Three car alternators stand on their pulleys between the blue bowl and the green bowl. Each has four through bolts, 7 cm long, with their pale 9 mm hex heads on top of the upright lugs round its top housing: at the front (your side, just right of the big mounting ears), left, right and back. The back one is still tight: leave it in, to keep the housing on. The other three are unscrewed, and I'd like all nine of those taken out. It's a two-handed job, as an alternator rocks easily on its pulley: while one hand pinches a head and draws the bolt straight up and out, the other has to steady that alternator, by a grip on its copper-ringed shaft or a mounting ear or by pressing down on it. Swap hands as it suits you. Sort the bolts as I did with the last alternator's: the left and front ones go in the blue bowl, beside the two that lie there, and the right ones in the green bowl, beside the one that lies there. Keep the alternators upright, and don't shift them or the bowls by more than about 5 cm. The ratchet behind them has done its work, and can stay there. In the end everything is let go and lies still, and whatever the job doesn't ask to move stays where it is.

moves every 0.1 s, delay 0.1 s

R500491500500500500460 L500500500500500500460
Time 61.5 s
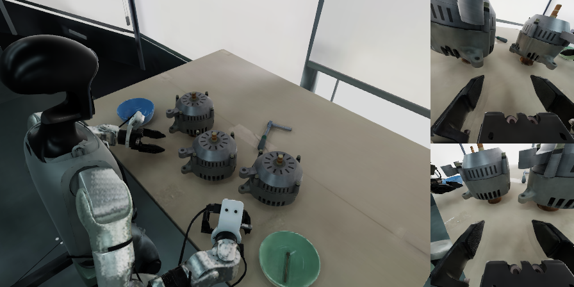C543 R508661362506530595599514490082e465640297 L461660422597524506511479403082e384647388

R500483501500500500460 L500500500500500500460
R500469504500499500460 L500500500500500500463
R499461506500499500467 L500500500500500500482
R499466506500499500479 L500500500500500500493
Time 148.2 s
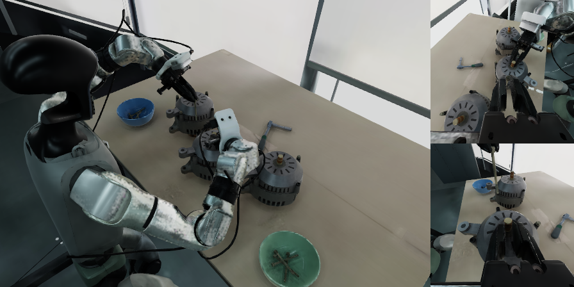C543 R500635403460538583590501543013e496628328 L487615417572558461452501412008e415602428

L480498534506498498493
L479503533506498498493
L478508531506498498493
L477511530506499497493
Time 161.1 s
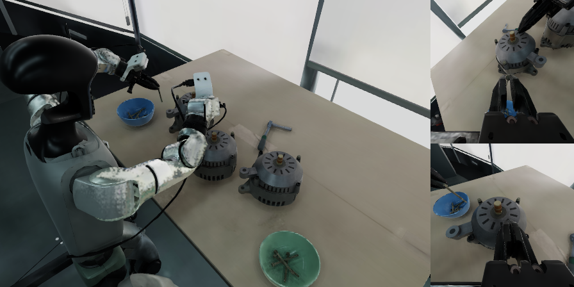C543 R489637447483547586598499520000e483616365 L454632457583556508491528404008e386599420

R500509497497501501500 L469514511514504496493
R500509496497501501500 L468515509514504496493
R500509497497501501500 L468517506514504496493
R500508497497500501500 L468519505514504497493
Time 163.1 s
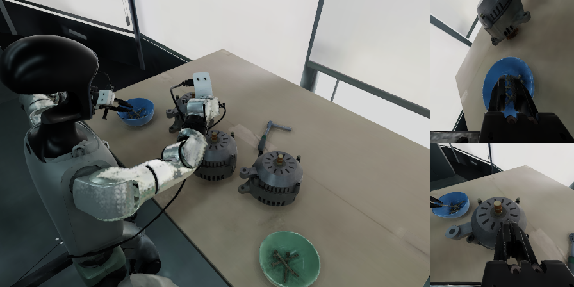C543 R489637447484547587598498519000e483616365 L429655459588544515482562423015e382615418

R501508497 L497500502
R500508497 L498500502
R500508497 L498499502
R500508497 L499499501
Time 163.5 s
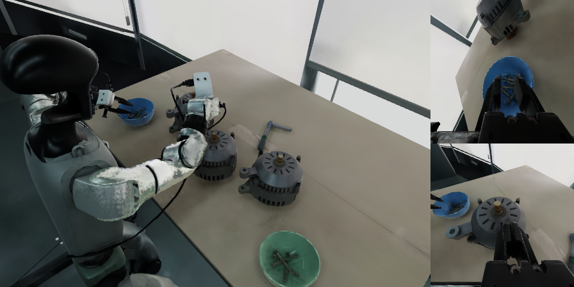C543 R489637447484547587598499519000e483616365 L429655459588545515482562424021e383615418

R501508497
R501508497
R501508497 L499501499
R500508497 L499501500
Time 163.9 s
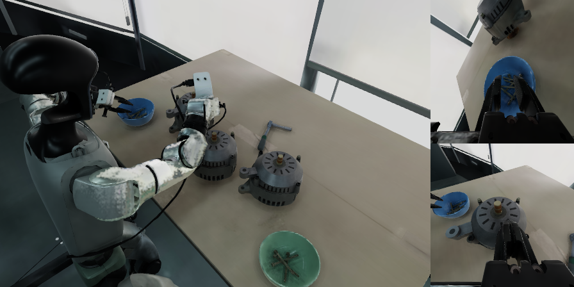C543 R489637447484547587598499519000e483616365 L429655460588545516482563424021e382614418

R500508497 L501494500499499500500
R500508497 L503487500
R501508497 L512477500495498500500
R501508497 L521471500492498500500
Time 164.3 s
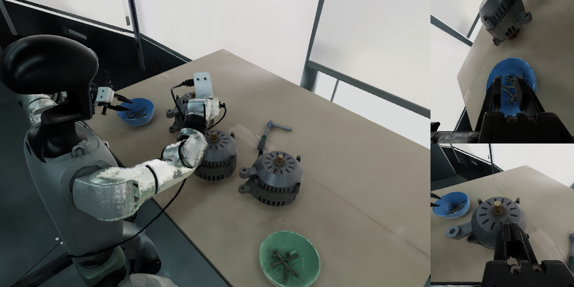C543 R489637447484547587598499519000e483616365 L429652460588546516482562424021e382611418

R501508497 L528471500488497501495
R500508497 L532474499486497501495
R500508497 L534477500486496500500
R501508497 L533480500485496501500
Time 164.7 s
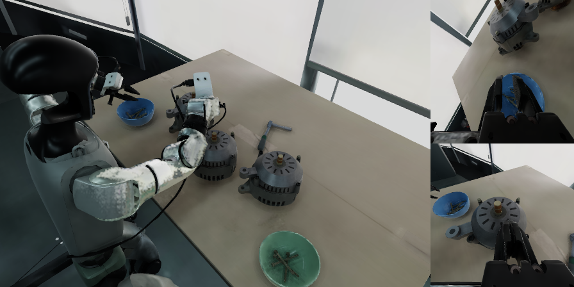C543 R489637447484547587598499519000e483616365 L438642460586549512483552416017e383601418

R501508497 L534482500484496502500
R501508497 L534483500484496502500
R500508497 L534488499482496504500
R500508497 L533490500482496505500
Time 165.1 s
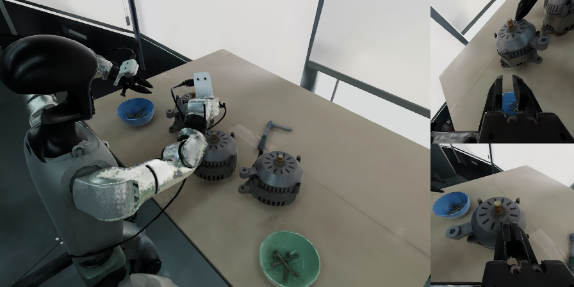C543 R489637447484547587598499519000e483616365 L450635460585552506486535407017e386602420

R500508497 L521495501488497504500
R501508497 L516500502490497505500
R501508497 L516500502491497503500
R501508497 L522498500490498502500
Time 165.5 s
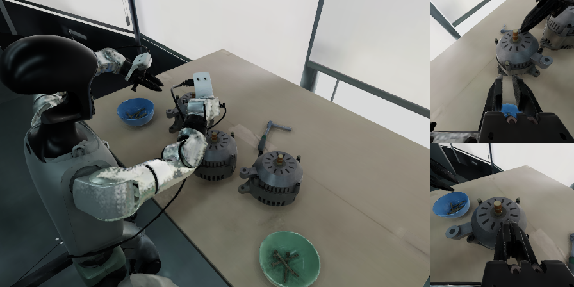C543 R489637447484547587598499519000e483616365 L459633459583555500488519403017e392606424

R500508497 L513502501492497503500
R500508497 L510503501493498502500
R500508497 L509504501494499502500
R501508497 L510503500495499501500
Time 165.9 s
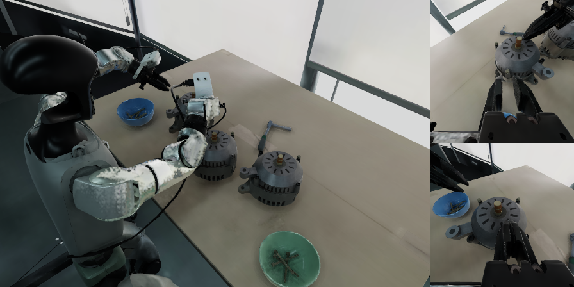C543 R489637447484547587598499519000e483616365 L464634460582557497491508401017e398608426

R500508497 L509503500496499501500
R501508497 L508502499496499501500
R501508497 L510501499496500500500
R501508497 L509501499497500500500
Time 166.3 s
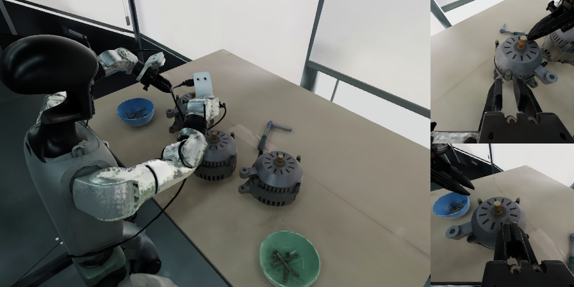C543 R489637447484547587598499519000e483616365 L466636460581558495493501400017e401609427

R500508497 L507500499
R500508497 L505497499
R500508497 L505495498
R501508497497501501500 L505495498
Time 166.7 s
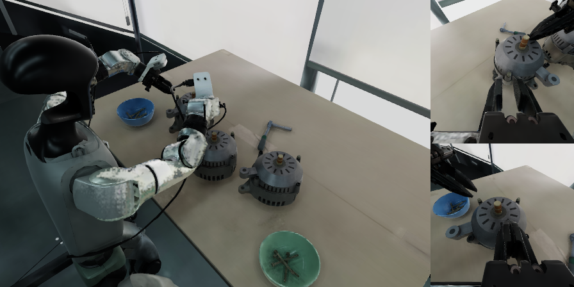C543 R489637447484547587598499519000e483616365 L467637460581559494494498400017e403610427

R501508497 L505495498
R500508497 L505495498
R500508497 L504496498
R500508497 L502497499
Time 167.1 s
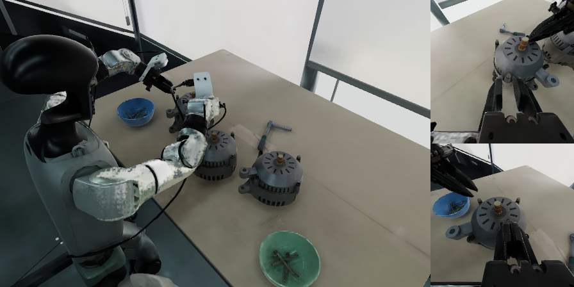C543 R489637447484547587598499519000e483616365 L468637460581558494493499400017e403610427

R500508497 L501497500
R501508497 L501498500
R500508497
R500508497
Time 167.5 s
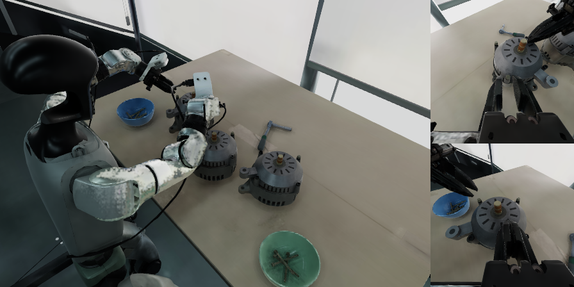C543 R489637447484547586598499519000e483616365 L468636460581558494493499400017e403610427

R501508497
R500508497
R501508497 L502504499
R501508497 L503507499
R501509497 L504509498
R501508497 L502508499
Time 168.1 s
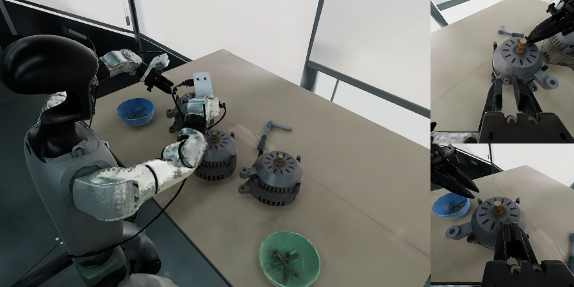C543 R489637447484548586598499519000e483616365 L469637459581558493492499400017e404610427

R501508497 L501508500
R500508497 L501508500
R501508497 L501509500
R501508497 L500507501
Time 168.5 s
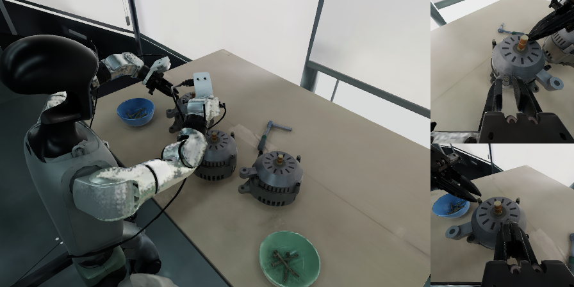C543 R489637447484548586598499519000e483616365 L470639459581558493492499400017e404611427

R500508497 L500504500
R501508497 L499502501
R501508497 L499502500
R500508497 L499501500
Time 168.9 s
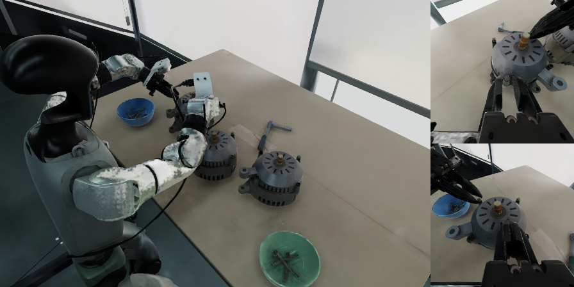C543 R489637447484548586598499519000e483616365 L470640459581558493492499400017e404612427

R501509497 L499502500
R501508497 L499501501
R501508497
R501508497
R501508497
R501508497
R501508497
R500508497
R501508497 L500499499
R501508497 L500498499
R501508497 L500498499
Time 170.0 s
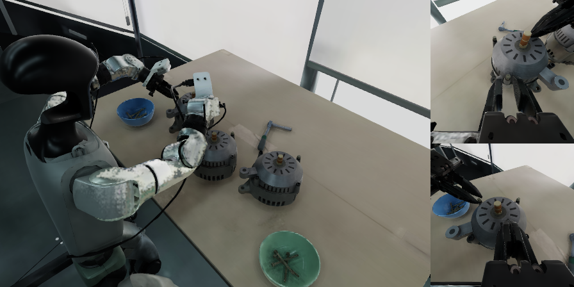C543 R489637447484547587598499519000e483616365 L470641459581558494492499400017e404612427

R501508497
R501508497
R501508497
R501508497 L500499500500500500483
R501508497 L500499500500500500483
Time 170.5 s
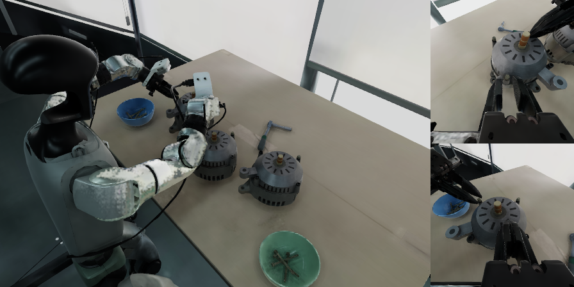C543 R489637447484547587598499519000e483616365 L470641459581558494493500400013e404612427

R501508497 L500499500500500500493
R500508497 L501499500500500500493
R501508497 L501499500500500500493
R501508497
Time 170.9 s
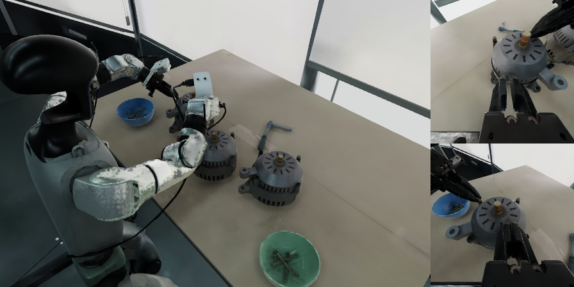C543 R489637447484547587598499519000e483616365 L470640459581558494493499400008e404612427

R500508497
R501509497
R501508497
R500508497
R501508497 L500493500
R501508497 L500485500
R501508496 L499474500
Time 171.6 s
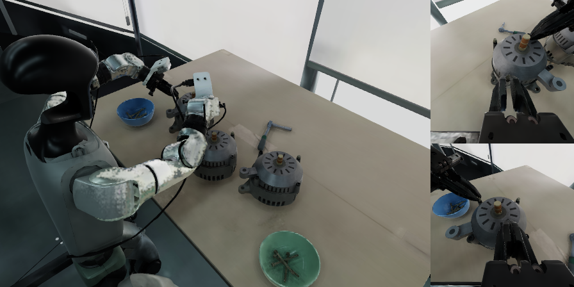C543 R489637447484547587598499519000e483616365 L470639459581558494493499400008e404611427

R501508497 L499467500
R501508497 L499464499
R501508497 L499466499
R500508497 L493474500
